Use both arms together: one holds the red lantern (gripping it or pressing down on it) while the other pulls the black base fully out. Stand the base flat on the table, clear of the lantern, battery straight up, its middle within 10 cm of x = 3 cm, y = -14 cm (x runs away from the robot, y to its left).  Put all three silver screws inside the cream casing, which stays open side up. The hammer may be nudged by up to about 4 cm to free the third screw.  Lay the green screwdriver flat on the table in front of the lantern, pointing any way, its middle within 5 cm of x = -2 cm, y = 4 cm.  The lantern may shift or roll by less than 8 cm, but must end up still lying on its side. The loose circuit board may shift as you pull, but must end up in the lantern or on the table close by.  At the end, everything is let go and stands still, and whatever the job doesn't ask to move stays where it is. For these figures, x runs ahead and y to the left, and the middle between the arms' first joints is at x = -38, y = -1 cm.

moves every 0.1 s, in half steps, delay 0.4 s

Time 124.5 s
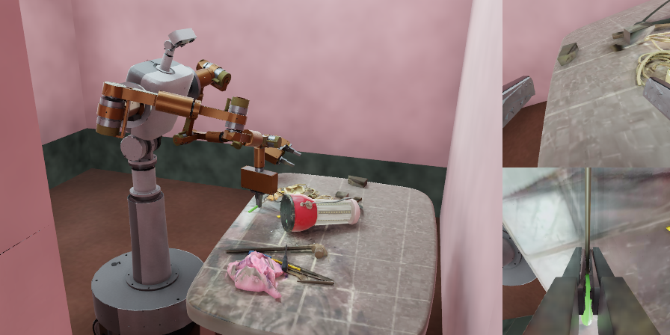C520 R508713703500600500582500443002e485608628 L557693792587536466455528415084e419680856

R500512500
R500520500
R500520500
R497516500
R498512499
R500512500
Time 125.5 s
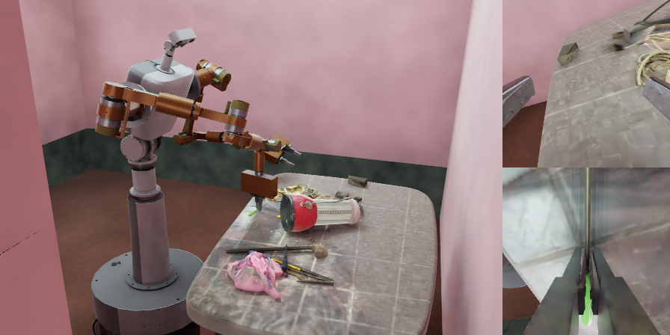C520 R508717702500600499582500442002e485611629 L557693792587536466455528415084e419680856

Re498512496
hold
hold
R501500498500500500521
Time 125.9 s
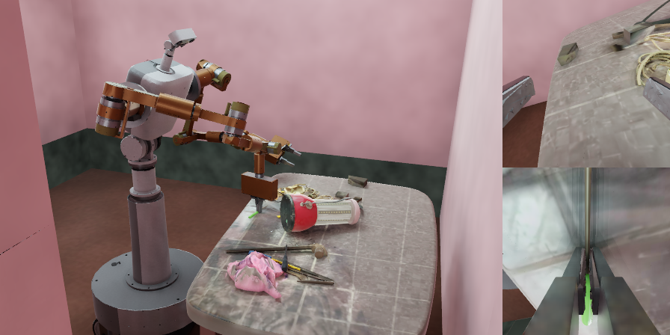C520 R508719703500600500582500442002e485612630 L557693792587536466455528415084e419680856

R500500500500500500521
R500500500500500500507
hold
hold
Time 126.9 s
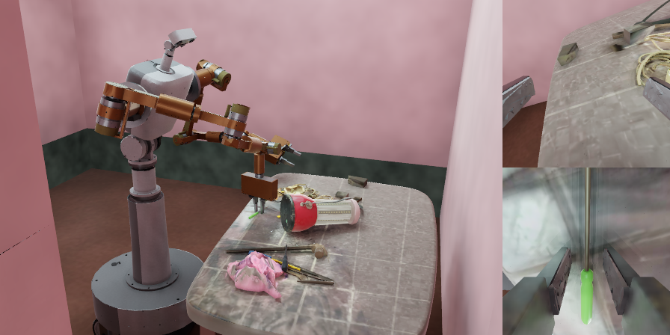C520 R508719703500600500582500443023e484613629 L557693792587536466455528415084e419680856

hold
hold
R508490483502508501500e499500477
R525460439504530501500e499500424
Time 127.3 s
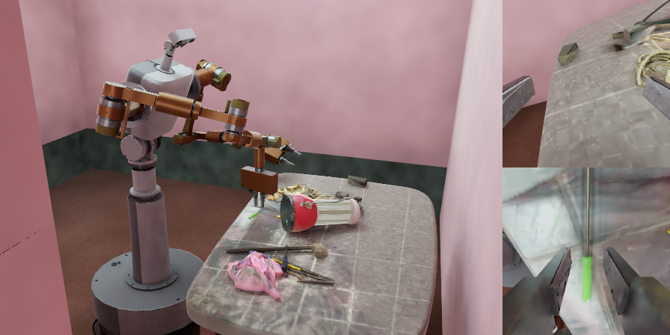C520 R508713703500600500582500443023e485609626 L557693792587536466455528415084e419680856

R549424387504554498500e492496370
R566402354505564494500e480490346
R563402358504560491500e473488355
R544432398503540492500e476490402
R517472458501516496500e488496459
R502496491
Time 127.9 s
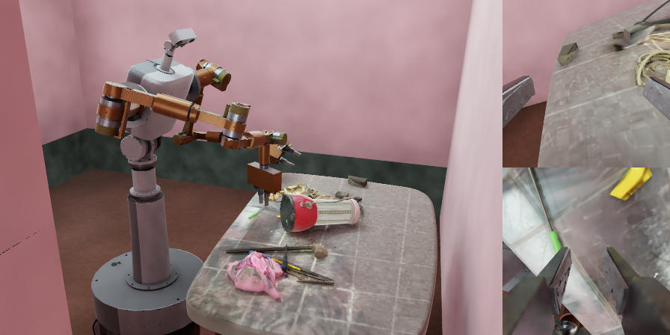C520 R515702687501600503563501422023e484609611 L557693792587536466455528415084e419680856

hold
hold
hold
R512488481501506498500e495498484
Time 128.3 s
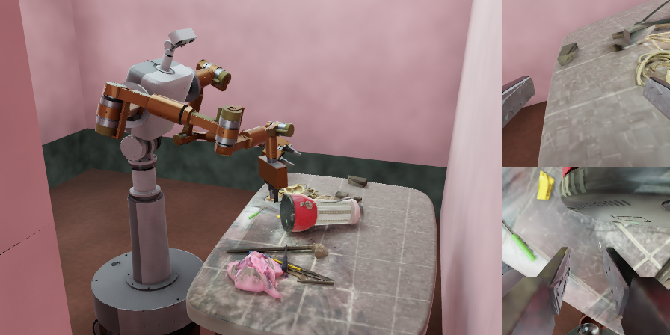C520 R522690670506600503542500409023e480607593 L557693792587536466455528415084e419680856

R535466443502520494500e485496456
R538462431502524494500e483494450
R519480462500512497500e490496473
R504496491
hold
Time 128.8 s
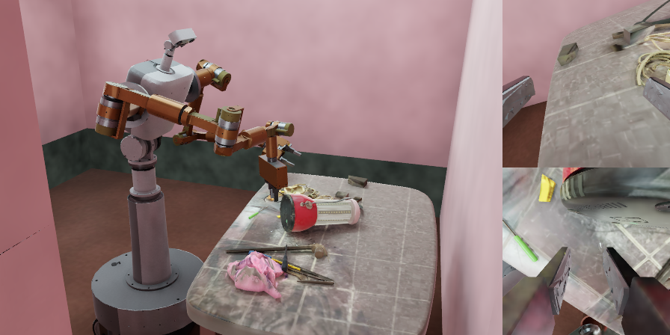C520 R523689670507600504541501409023e480608592 L557693792587536466455528415084e419680856

hold
hold
R520500507
R542502514
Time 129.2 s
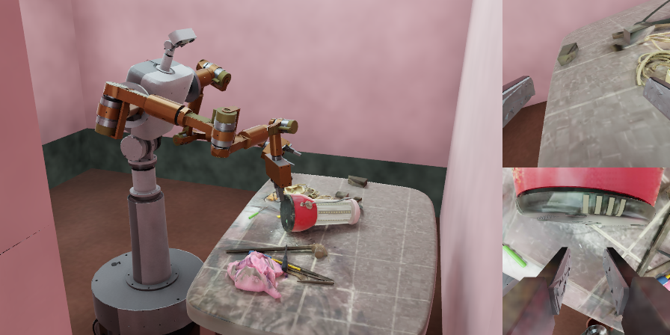C520 R528684660510599502531499405023e478607586 L557693792587536466455528415084e419680856

R548502516
R543500512
R539500511
R530500510
R522498507
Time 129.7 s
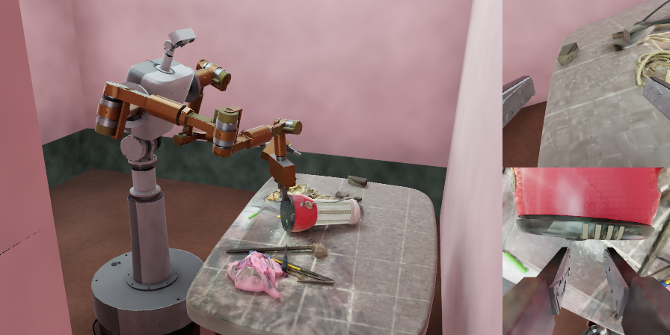C520 R532685661509600502531499405023e479607590 L557693792587536466455528415084e419680856

R497488500
R475478494
R482484494
R497496498
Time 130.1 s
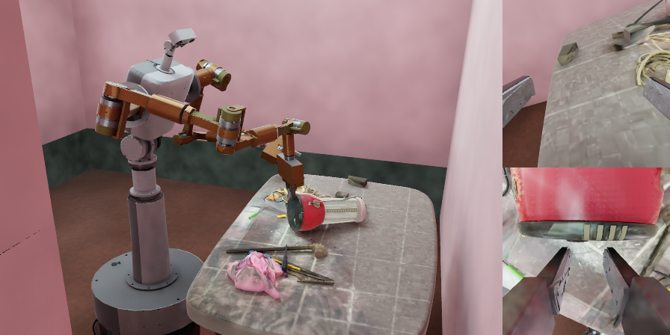C520 R539685663509600502531499405023e481607595 L557693792587536466455528415084e419680856

hold
hold
R494506498500494500500e498506496
R481524496498480503500e495522494
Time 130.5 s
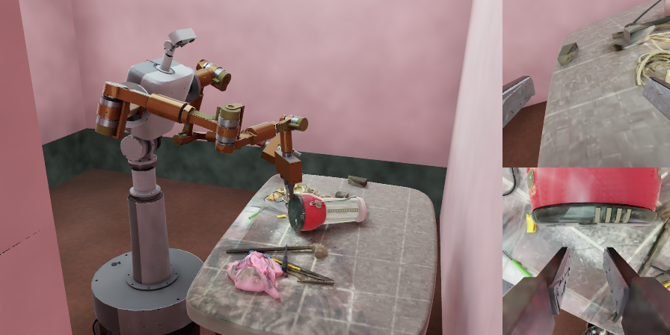C520 R537682663509600503531500405023e481606593 L557693792587536466455528415084e419680856

R466546495495464506500e492538494
R455558494494454508500e488550493
R453558493494452508500e486552492
R459548495495460506500e488544493
R472532497498476503500e491528496
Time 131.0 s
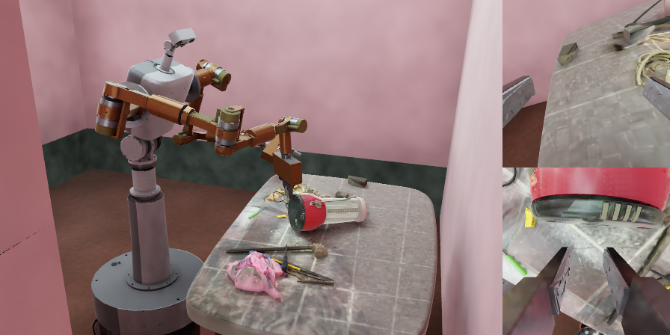C520 R535685663508600503542499409023e480609593 L557693792587536466455528415084e419680856

R488512499499490502500e495510496
hold
hold
hold
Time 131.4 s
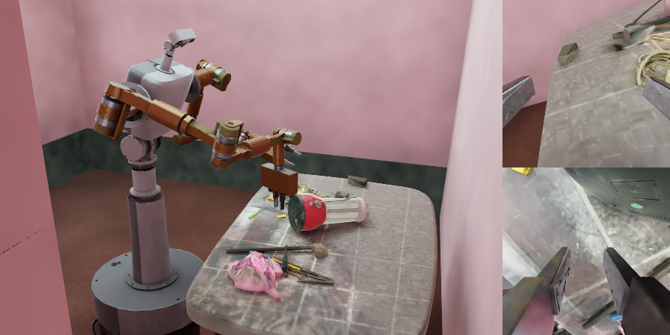C520 R526696662503600500568498426023e478617592 L557693792587536466455528415084e419680856

hold
R493534500502492501500e493522500
R472598497499476504500e479562502
R461612496498472506500e476570505
R476560499499486504500e486538502
R494514501
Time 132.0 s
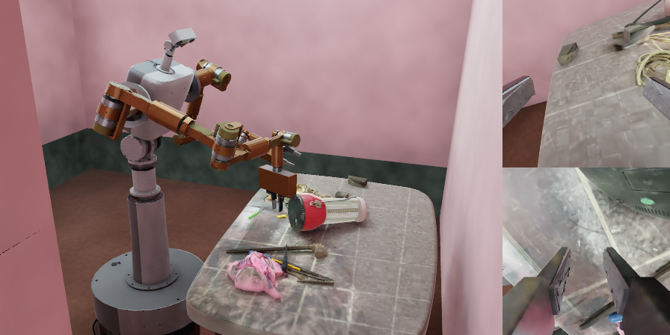C520 R525698662502600500571499429023e477620592 L557693792587536466455528415084e419680856

hold
hold
hold
R500512500
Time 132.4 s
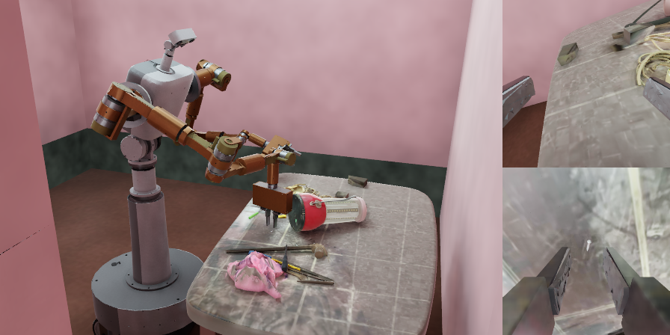C520 R520714661499600499580500440023e474629592 L557693792587536466455528415084e419680856

R500522500
R500520500
R497518500
R497514500
R499512502
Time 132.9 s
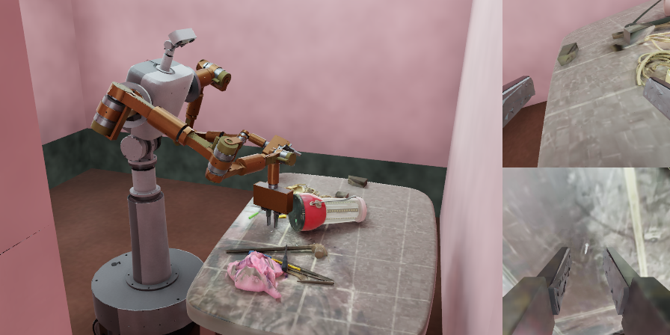C520 R521714661500600500579500439023e474629592 L557693792587536466455528415084e419680856

R500512500
R500512500
R498512499
R500508500
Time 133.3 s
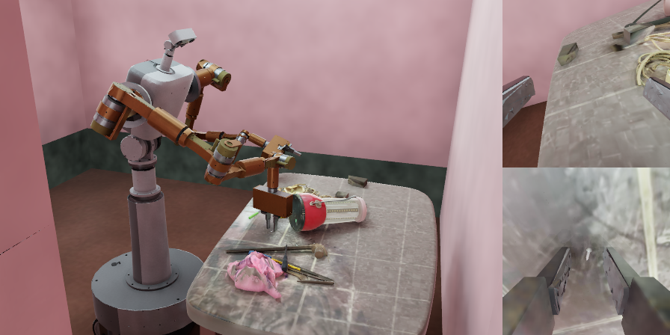C520 R520718661499600500579500439023e473631593 L557693792587536466455528415084e419680856

hold
hold
hold
hold
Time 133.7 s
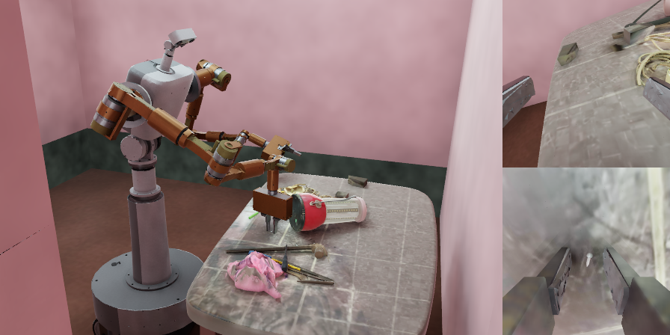C520 R520720661499600500579500439023e473632593 L557693792587536466455528415084e419680856

R499502502500500500495
R499504502501500498495
R500502500501500498493
R500502500500500500493
R500500500500500500494
R501500498500500500495
R501502498500500500495
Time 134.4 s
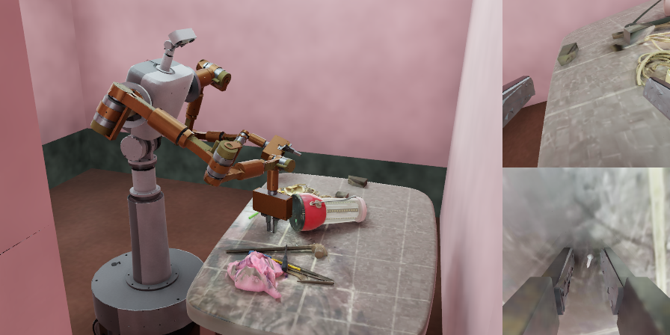C520 R520720661500600500580500440017e473633593 L557693792587536466455528415084e419680856

R500500500500500500495
R500500500498500499495
hold
hold
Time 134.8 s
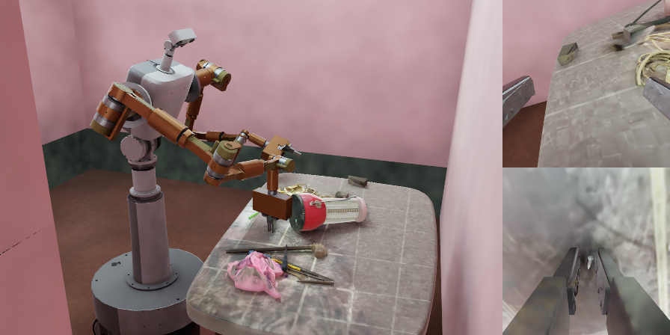C520 R520720662500600500580500439008e472633593 L557693792587536466455528415084e419680856

hold
R501476498
R501450498500500500507
R500466497
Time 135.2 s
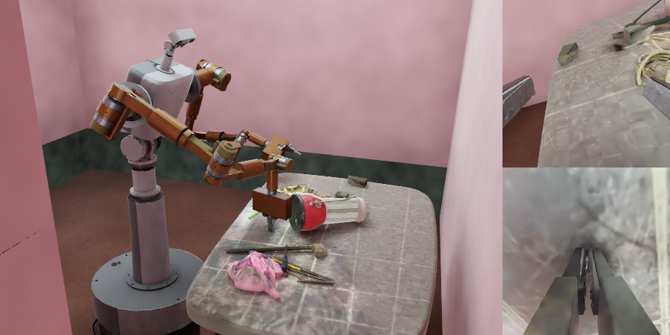C520 R520720662500600500580500440002e473632593 L557693792587536466455528415084e419680856

R500490500
hold
hold
hold
R498470543505494496500e510490517
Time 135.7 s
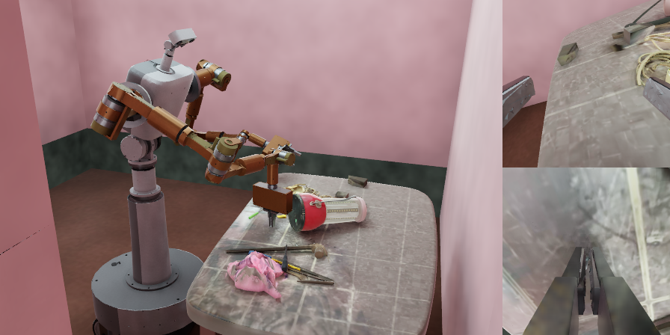C520 R520714662501600500580499440002e474630592 L557693792587536466455528415084e419680856

R487416618511484488500e527472545
R481404630511480486500e529468551
R489448569506488492500e516482529
R498488513
hold
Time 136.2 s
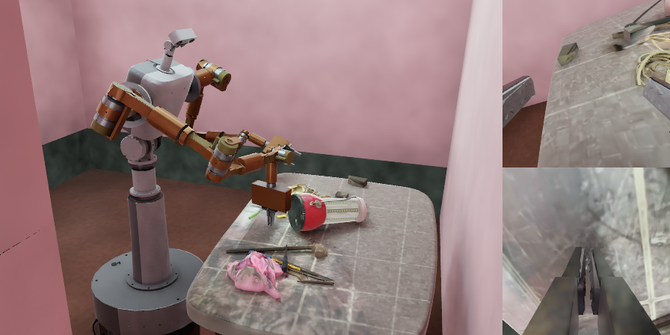C520 R519710667502600501581499442002e474629594 L557693792587536466455528415084e419680856

hold
hold
R511502516501496498500e503500512
R537504557508488493500e509504542
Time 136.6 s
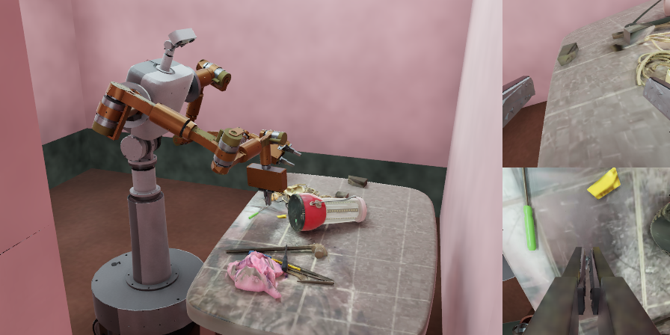C520 R518700681507600507585497448002e478625599 L557693792587536466455528415084e419680856

R564504608515478484500e512508574
R583502649518468476500e514508602
R588498673519462472500e511504623
R584494679515462469500e504502632
R569490668512462467500e496500629
R552488648508466469500e491496613
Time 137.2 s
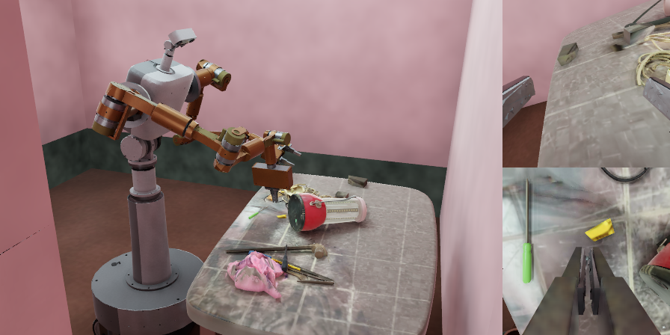C520 R527702696514598514591493458002e479626610 L557693792587536466455528415084e419680856

R534492612503474475500e488494590
R516494569504484485500e491496556
R505498526501494496500e497498520
hold
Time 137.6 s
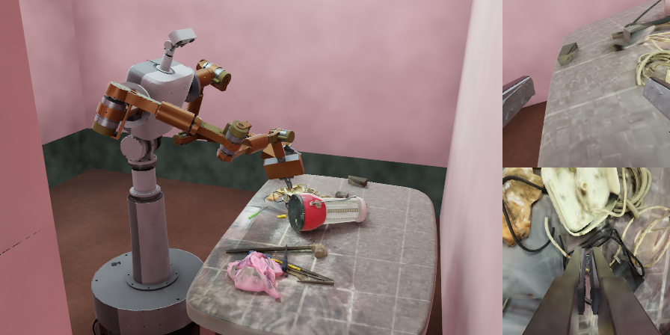C520 R544701731530591530595474484002e480627635 L557693792587536466455528415084e419680856

hold
hold
hold
R505504504503504500500e498504506
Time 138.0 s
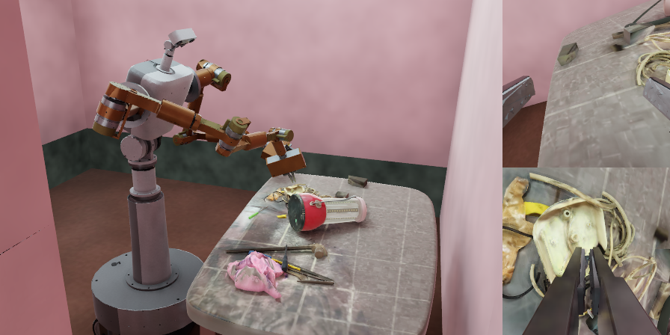C520 R548700743535587535594466492002e478626646 L557693792587536466455528415084e419680856

R519520512506512502500e490510527
R528544516510520507500e480516550
R520562517510524510500e473520563
R508564513507522510500e474518558
R497548510504514508500e482510541
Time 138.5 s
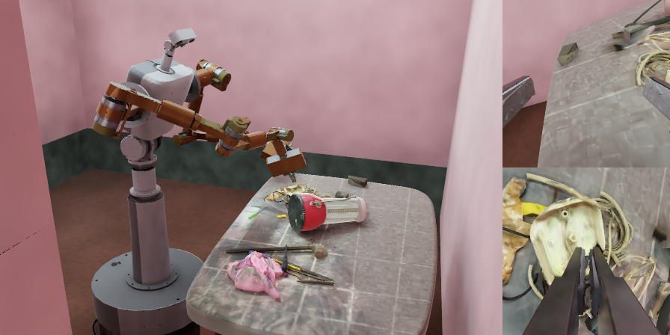C520 R550700743536587535593466490002e478626648 L557693792587536466455528415084e419680856

R496520505502506504500e492504517
R498504503
hold
hold
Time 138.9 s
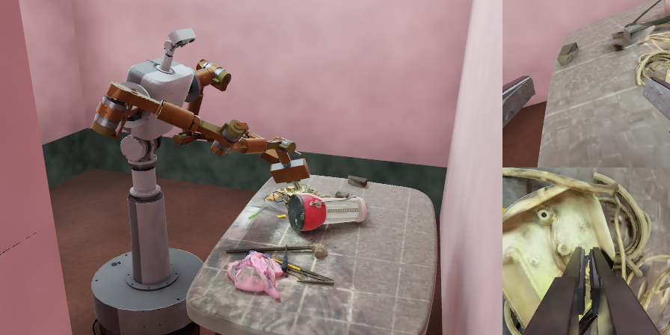C520 R553712746536587535592473474002e474630658 L557693792587536466455528415084e419680856

hold
R501498498500500500521
R500498500500500500521
R496470495500500500507
R492440491
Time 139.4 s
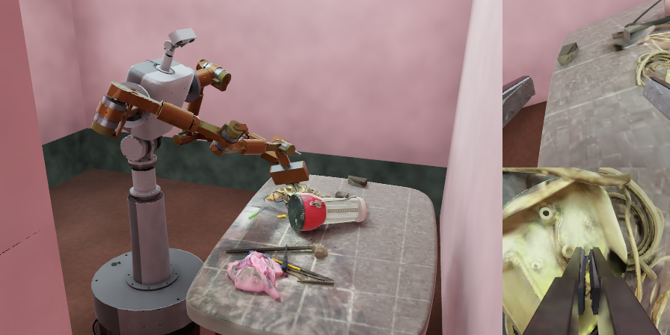C520 R553714746535587535592474472002e473630659 L557693792587536466455528415084e419680856

R496460492
R501490496
hold
hold
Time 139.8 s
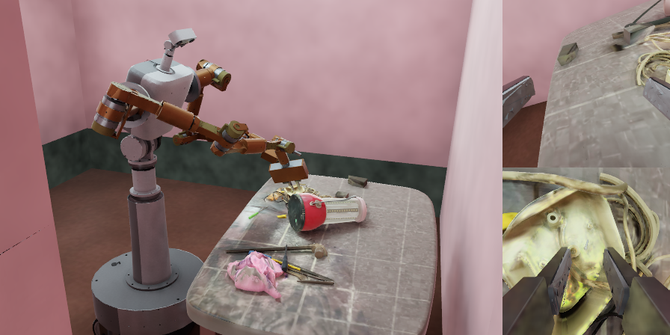C520 R552709746535587535592474472023e474630657 L557693792587536466455528415084e419680856

hold
R502494487499498502500e504498491
R509482452493494502500e515492464
R517464403486488505500e526482427
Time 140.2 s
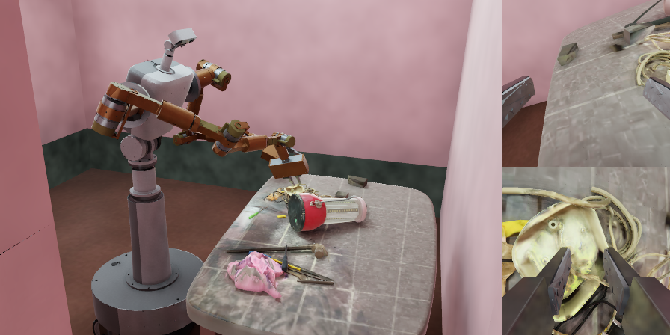C520 R552705746536587535592473472023e476629653 L557693792587536466455528415084e419680856

R517444360482482507500e534470393
R507426326478478509500e533458365
R489414300474474511500e525448349
R466402288472470511500e515438339
R442398283472466514500e499432337
